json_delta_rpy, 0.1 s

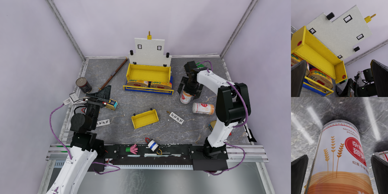R 344 -228 60, 20 -9 -98, -41 -91 0, 84. L 253 236 288, 97 -11 21, -23 -52 82, 84. Camera -108 16 857, 49 3 -87, 1 -100 -3

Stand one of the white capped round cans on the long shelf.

{"right": {"position": {"x": -0.4, "y": 0.0, "z": 0.2}, "rotation": {"roll": 0.0, "pitch": 0.1, "yaw": 0.2}, "grip": 0.52}, "left": {"grip": 0.99}}
